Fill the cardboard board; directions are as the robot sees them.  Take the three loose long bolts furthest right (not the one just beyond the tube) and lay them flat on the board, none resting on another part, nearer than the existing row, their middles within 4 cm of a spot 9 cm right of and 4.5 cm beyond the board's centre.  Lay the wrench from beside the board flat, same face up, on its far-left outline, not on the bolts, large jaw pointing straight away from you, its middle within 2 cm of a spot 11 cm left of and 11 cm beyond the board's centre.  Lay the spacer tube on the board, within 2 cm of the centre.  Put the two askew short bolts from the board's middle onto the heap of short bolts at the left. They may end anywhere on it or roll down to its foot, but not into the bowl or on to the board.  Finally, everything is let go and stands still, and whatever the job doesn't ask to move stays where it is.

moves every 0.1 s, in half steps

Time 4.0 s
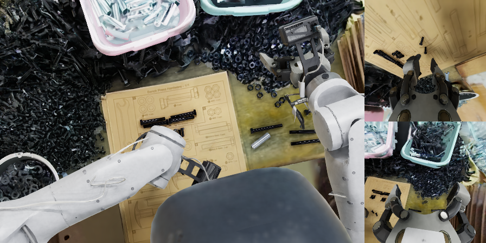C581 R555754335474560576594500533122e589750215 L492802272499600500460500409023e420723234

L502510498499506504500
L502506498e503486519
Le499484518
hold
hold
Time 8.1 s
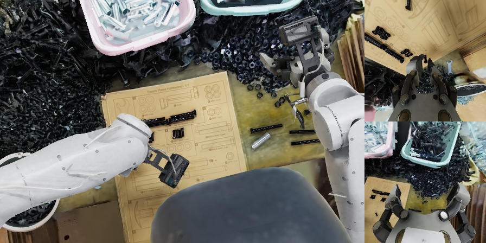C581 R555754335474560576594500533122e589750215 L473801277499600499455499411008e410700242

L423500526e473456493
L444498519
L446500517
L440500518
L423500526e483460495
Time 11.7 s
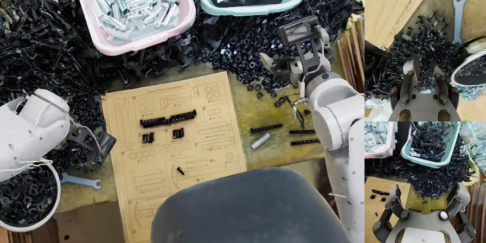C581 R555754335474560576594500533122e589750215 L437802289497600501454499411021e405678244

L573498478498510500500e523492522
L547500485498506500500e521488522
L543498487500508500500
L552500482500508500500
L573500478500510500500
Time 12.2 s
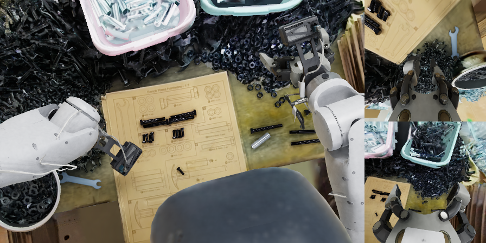C581 R555754335474560576594500533122e589750215 L449801285498600500449499414021e409677248

L547500487500506500500
L549502486498506498500
L558502483500508500500e531500523
L575502476500510500500e540500529
L543500485500508500500
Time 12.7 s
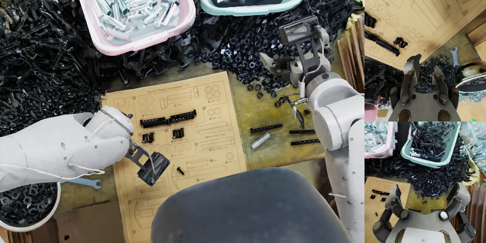C581 R555754335474560576594500533122e589750215 L466801280498600501443499418021e417678254

L543500487500506500500
L558502483500508500500
L575502476498510498500
L545502485498506500500
L547500487500506500500
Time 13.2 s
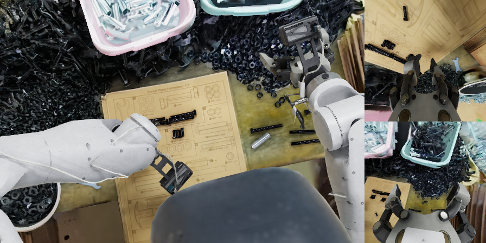C581 R555754335474560576594500533122e589750215 L478801276497600500438499422021e424680258

L558502483500508500500
L568502479500510498500
L545502485500506500500
L536504488500504500500
L534508491
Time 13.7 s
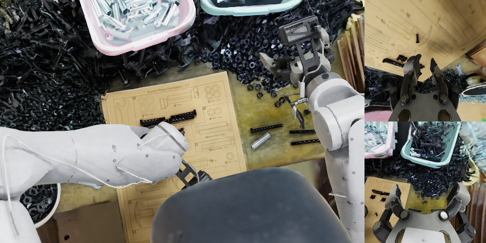C581 R555754335474560576594500533122e589750215 L491802272497600501434499425021e432683261

L532508491500504500500
L525508494
L521506495
L517506497500502500500
L512504498
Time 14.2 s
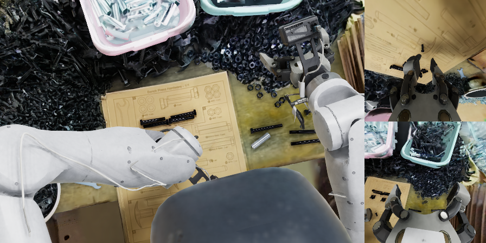C581 R555754335474560576594500533122e589750215 L496803271497600501432499427021e436685263

L512504498
L512504498
L512504498500502498500e515496505
L508504499e513494504
hold
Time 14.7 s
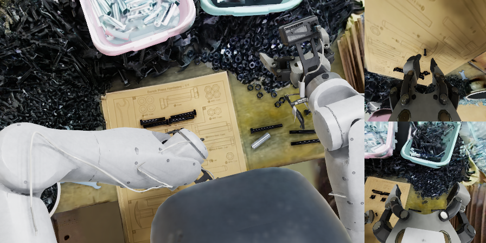C581 R555754335474560576594500533122e589750215 L499804270498600501431499428021e439685263

L497502504
hold
hold
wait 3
L500514502500502500500
L500530502500506500500
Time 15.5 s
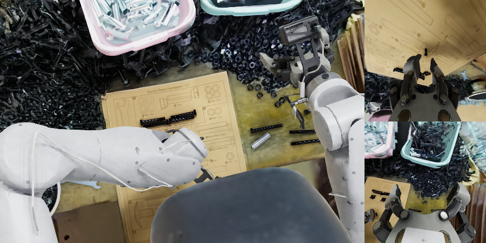C581 R555754335474560576594500533122e589750215 L499805271499600501430500429021e440686264

L498534498
L499530496
L501522496
L501516496
L500510498
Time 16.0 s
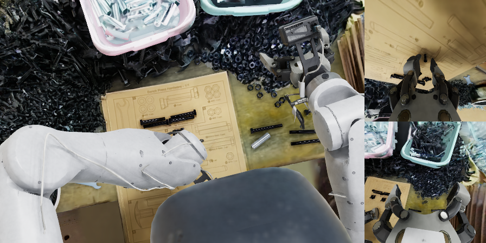C581 R555754335474560576594500533122e589750215 L499811270498600501429500430021e441690263

L500508498
L500504498500500500479
L500502498500500500479
L500502498500500500489
L500502498500500500494
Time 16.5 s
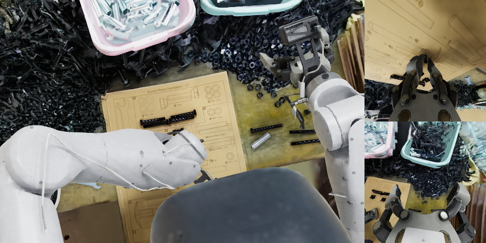C581 R555754335474560576594500533122e589750215 L499812270498600501429500429008e442691263

L498502498500500502494
L498500500500500502493
L500492500
L498484500
L500470500
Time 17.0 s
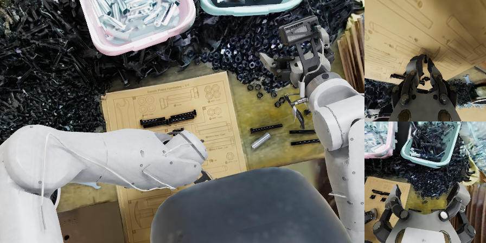C581 R555754335474560576594500533122e589750215 L499811270497600501429499430008e442690263

L500458500
L502470502
L502488502
hold
hold
L485484506
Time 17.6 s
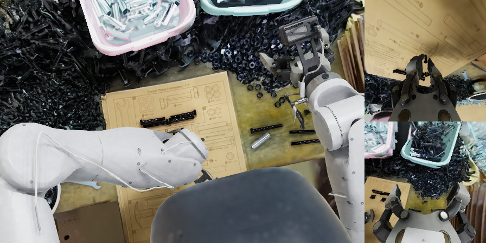C581 R555754335474560576594500533122e589750215 L499806270498600501429499429008e440686264

L468472511
L448476522
L435486524
L427492524
L453496515
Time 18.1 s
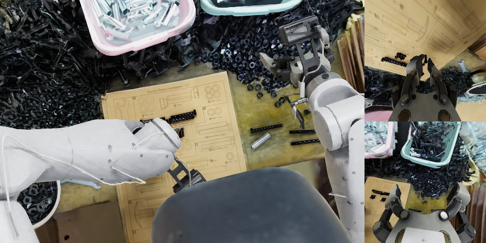C581 R555754335474560576594500533122e589750215 L485801275498600501429499430008e430680261

L453498515
L442498517
L425498524
L450500518
L450500518
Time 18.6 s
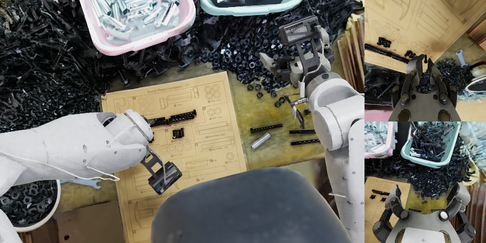C581 R555754335474560576594500533122e589750215 L472801279498600501429499430008e423677258

L440500520e483478491
L422498528e480476489
L450498520
L452498520
L442500523
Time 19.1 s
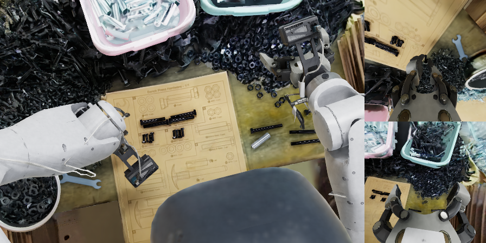C581 R555754335474560576594500533122e589750215 L461801283498600500428499430008e419673256

L422500530
L450498518
L452498518
L442500521
L429502525
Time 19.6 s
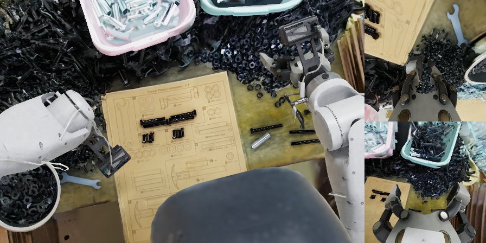C581 R555754335474560576594500533122e589750215 L444801288498600501429499430008e415672253

L450500518
L463506514
L467512513
L468514511
L474512508
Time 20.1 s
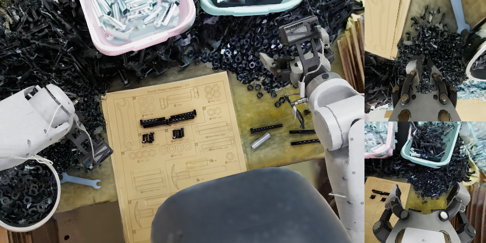C581 R555754335474560576594500533122e589750215 L435803292498600501429499430008e414673252

L481510507
L483508505
L485508504
L487506504
L489506504
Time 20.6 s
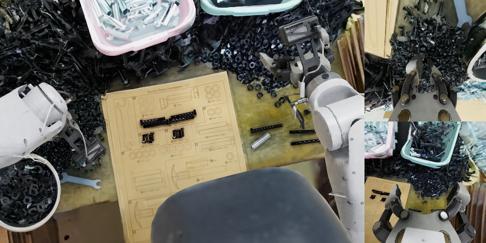C581 R555754335474560576594500533122e589750215 L432805293498600501429499429008e414674252

L489506506
L491504503
L496502501500500500515
L500502500500500500515
L500500502500500500512
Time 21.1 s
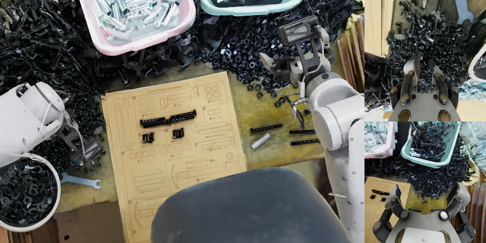C581 R555754335474560576594500533122e589750215 L430806293498600501429499429019e414675252

hold
hold
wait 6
L503484492
L507466485
L514472464502482502500
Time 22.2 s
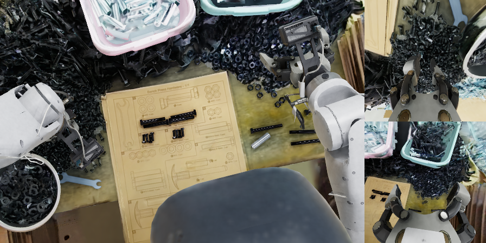C581 R555754335474560576594500533122e589750215 L431803292497600501429499430021e413672252

L521488449503466507500
L531496436503462507519
L533498436503464507519
L531500432503464507512
L531500434503464507500
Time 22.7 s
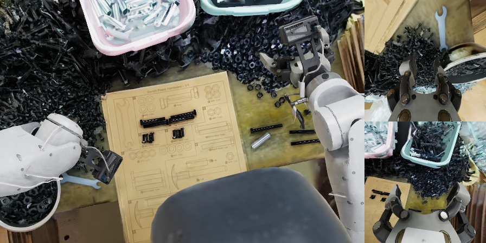C581 R555754335474560576594500533122e589750215 L436801278488599503460498408039e406673245

L528504440503468505500e479524478
L525506449501474504500e485526483
L521506457500476502500
L516502476500488500500
L509506481500492500500
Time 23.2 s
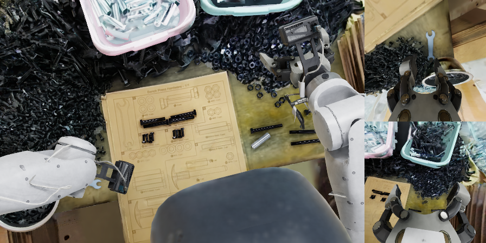C581 R555754335474560576594500533122e589750215 L441803269484599503479499402039e403677242

L509510483502488502500
L510512479500490502500
L511510484500492502500
L508508487500492502500
L508508487500494500500
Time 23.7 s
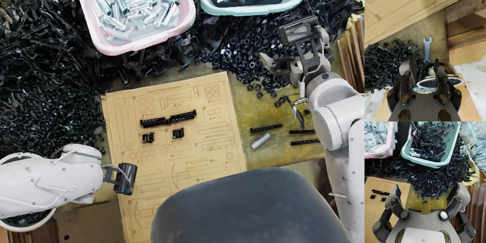C581 R555754335474560576594500533122e589750215 L442805266481598502487500401039e404680243

L508508487500494500500
L507508485500494500500
L506504491
L503502494
hold
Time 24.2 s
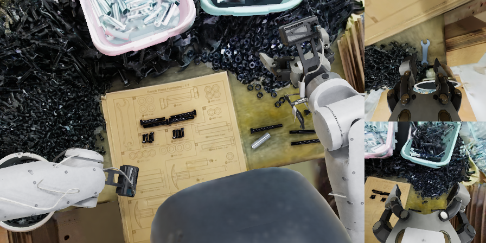C581 R555754335474560576594500533122e589750215 L442806264481598502490500400039e404681243

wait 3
L502516498500502500500
L503532496500504500500
L501534496
L499530496
L498522500
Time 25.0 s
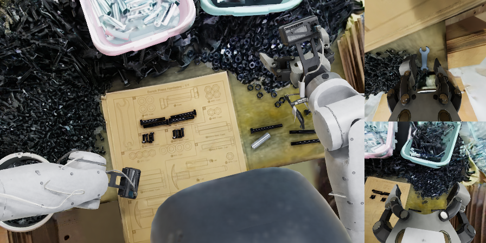C581 R555754335474560576594500533122e589750215 L443813264481598502489500401039e406686244

L498516500
L498510500
L500508500
L500504500500502500461
L500502500500502500461
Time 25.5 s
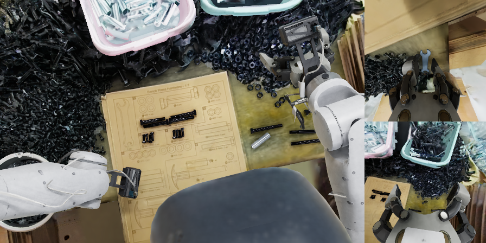C581 R555754335474560576594500533122e589750215 L443814264481598503488501401027e407687245

L499502496498500502474
L499502496498500502478
L499502496500500500478
L499502496500500500478
L501494496
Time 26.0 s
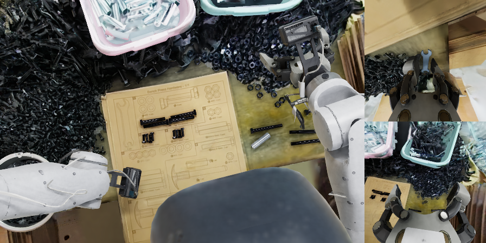C581 R555754335474560576594500533122e589750215 L443814264481598503488500401023e407687245

L504486499
L510470502
L513458506
L509472506e489490492
L503490505e493500493
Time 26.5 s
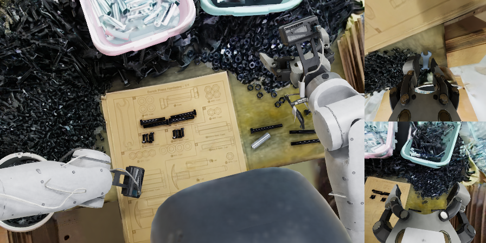C581 R555754335474560576594500533122e589750215 L445809264481598502488500401023e406684244

hold
hold
hold
L502490502500508500490
L503480505500516500490
L510474516500526500490
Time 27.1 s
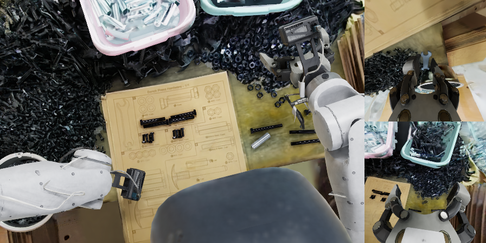C581 R555754335474560576594500533122e589750215 L446806265481598503480500402023e406682244

L516472525500532500490
L523478534502536500490
L526484537502536500490
L526490537500536500490
L524492540500536500490e518498515
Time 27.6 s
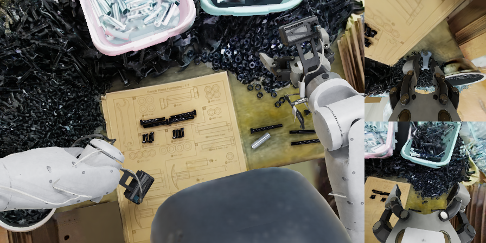C581 R555754335474560576594500533122e589750215 L452802271484598509452500412023e410678248

L521496542502536500490e518500515
L528498541502534500490
L526498539500536502490
L526498541502536500490
L523500542502534500490
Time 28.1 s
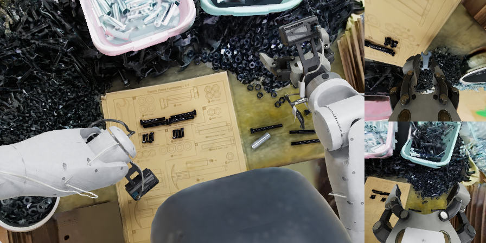C581 R555754335474560576594500533122e589750215 L459802280488598514426500433023e415677253

L522502540500536502490
L521504542502536502490
L522506540502536502490
L522512538502536500490e548488526
L520514538502532500490
